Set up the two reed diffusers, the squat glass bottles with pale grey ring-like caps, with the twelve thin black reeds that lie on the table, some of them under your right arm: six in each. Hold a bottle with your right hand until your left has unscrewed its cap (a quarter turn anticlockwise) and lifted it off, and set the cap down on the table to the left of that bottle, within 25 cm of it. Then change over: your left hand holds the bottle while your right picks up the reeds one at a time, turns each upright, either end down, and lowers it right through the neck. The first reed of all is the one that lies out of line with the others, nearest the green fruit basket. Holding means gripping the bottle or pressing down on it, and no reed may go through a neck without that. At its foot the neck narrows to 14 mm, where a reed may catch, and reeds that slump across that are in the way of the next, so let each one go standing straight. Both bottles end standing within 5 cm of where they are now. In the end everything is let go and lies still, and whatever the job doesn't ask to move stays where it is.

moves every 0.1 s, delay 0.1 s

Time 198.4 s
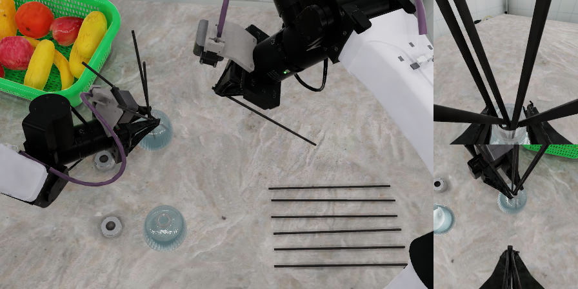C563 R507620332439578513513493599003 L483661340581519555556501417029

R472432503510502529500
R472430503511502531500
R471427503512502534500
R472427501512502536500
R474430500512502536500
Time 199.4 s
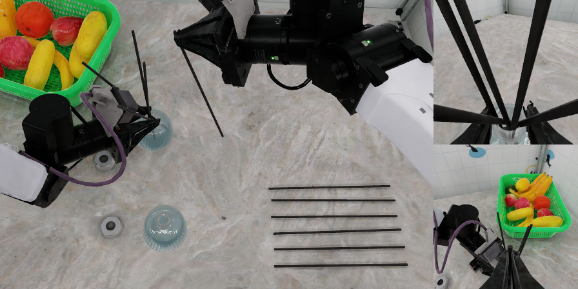C563 R493597336410531530531499595003 L483661340581519555556501417029

R490439494516501532500
R494444493517501531500
R496454497516501525500
R497461499515501519500
R497465500514500514500
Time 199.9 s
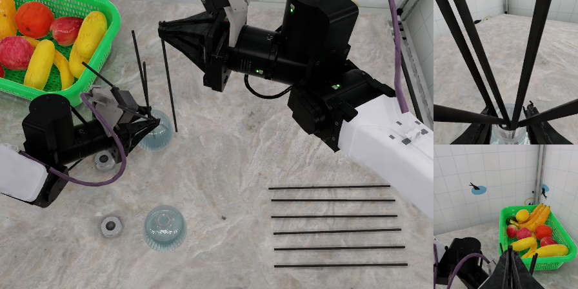C563 R489593336406507533533503594003 L483661340581519555556501417029

R497474502512500511500
R496483503509500508500
R496489504507501507500
R497490503507501506500
R498489503507501506500
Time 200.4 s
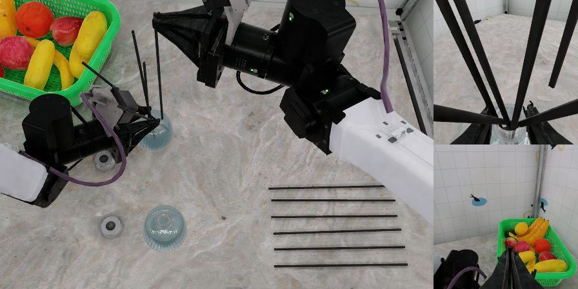C563 R487593337406501533533500594003 L483661340581519555556501417029

R498489503507501506500
R498489503507501505500
R499487501506501505500
R500484500506501505500
R501483500507501505500
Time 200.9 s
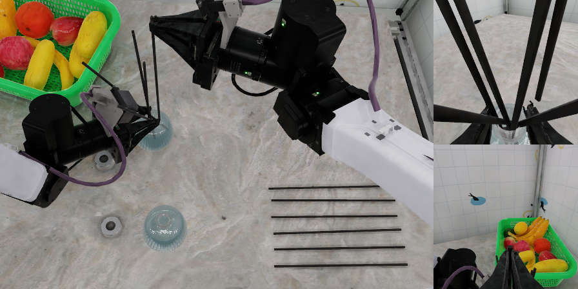C563 R486595338406500533533500594003 L483661340581519555556501417029

R501483500506501505500
R501483500506501505500
R501484500506501505500
R501484500506501505500
R501484500506501505500
R501484500506501505500
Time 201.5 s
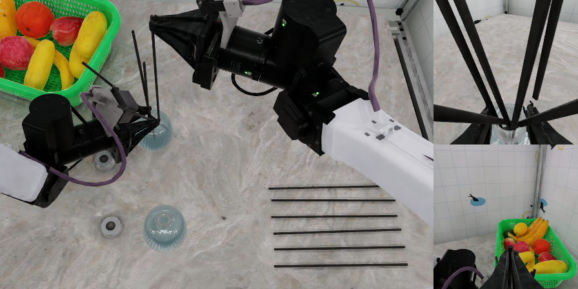C563 R486594338406500533533499594003 L483661340581519555556501417029

R501484500506501505500
R501486499505500504500
R501487499505500504500
R501488499504500503500
R501488499504500503500
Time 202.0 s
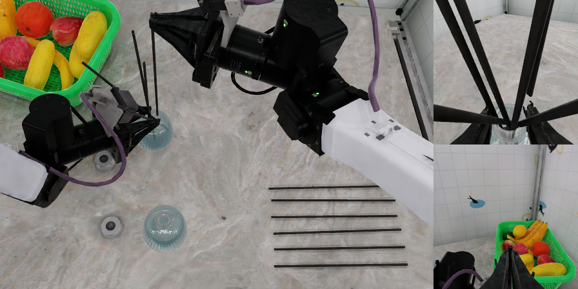C563 R486593338406498533533498594003 L483661340581519555556501417029

R500488499504500503500
R501488499504500503500
R501488499504500503500
R501488499504500503500
R501488499504500503500
R500488499504500503500
R500489499504500503500
R501490499503500503500
R501492499503500502500
R500493499503500502500
R500494500
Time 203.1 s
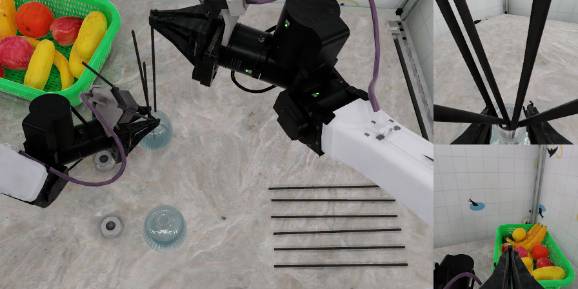C563 R486592338406496533533497594003 L483661340581519555556501417029

R500494500
R500494500
R500495500
R500495500
R500495500
R500495500
R500495500
R500496500
R500497500
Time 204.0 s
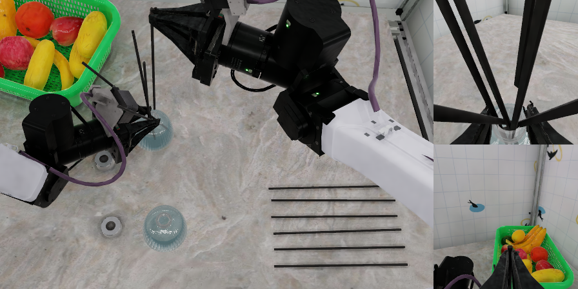C563 R486591338406495533533496594003 L483661340581519555556501417029

hold
hold
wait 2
R498504501499500500500
R496508502498499499500
R494510502
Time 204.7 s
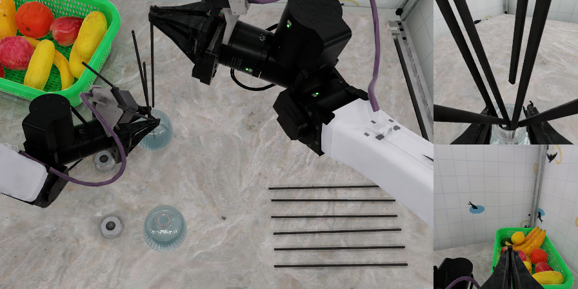C563 R486591338406494533533496594003 L483661340581519555556501417029

R495508501
R496506501
R496505501
R496507501499499499500
R495509502
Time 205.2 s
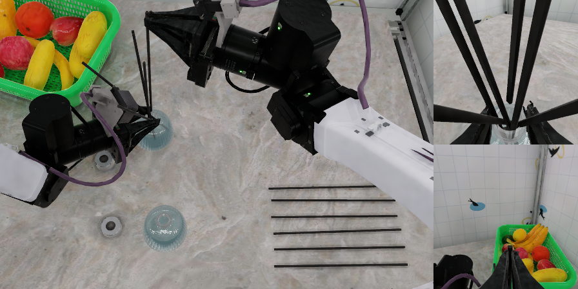C563 R485594339405495532532497595003 L483661340581519555556501417029

R496507501
R497504500
hold
hold
hold
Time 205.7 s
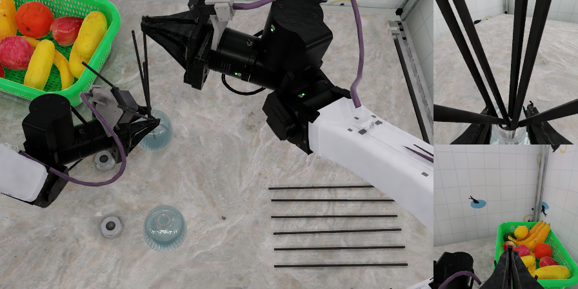C563 R483596339405497532532498595003 L483661340581519555556501417029

hold
R500498500
R501497500502500501500
R500500502501500501500
R499503503500500500500
R499507504
R499509504499500499500
R499510505498500499500
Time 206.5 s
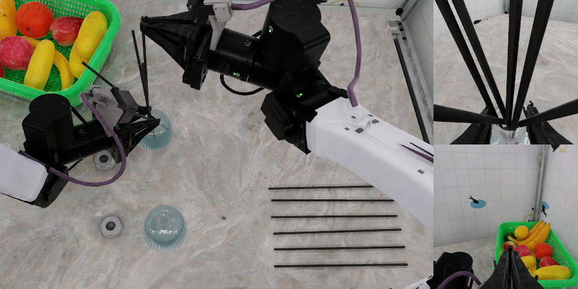C563 R483597340405497532532499595003 L483661340581519555556501417029

R498512505
R498514506498500498500
R498515506
R498513505498500498500
R499512504
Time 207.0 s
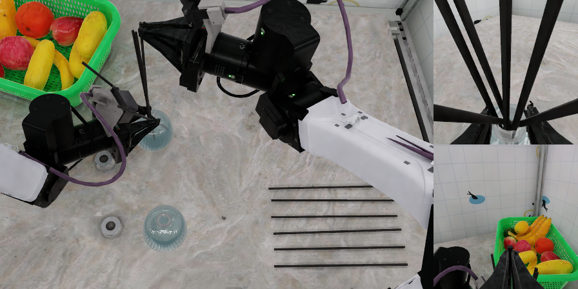C563 R482602342405499532532501595003 L483661340581519555556501417029

R499511504
R499512504498500498500
R498515505498500498500
R498517505497500497500
R498517505497500497500
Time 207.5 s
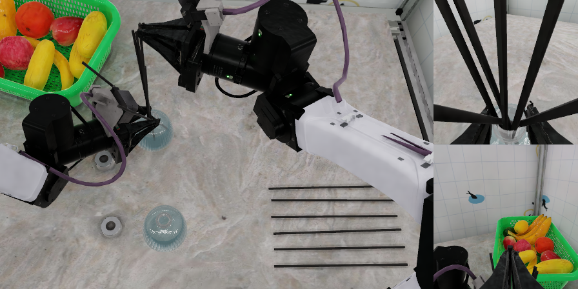C563 R481602342405498532532501595003 L483661340581519555556501417029

R499517505497500497500
R499517505497500497500
R499517504496500496500
R499517504496500496500
R499517504496500496500
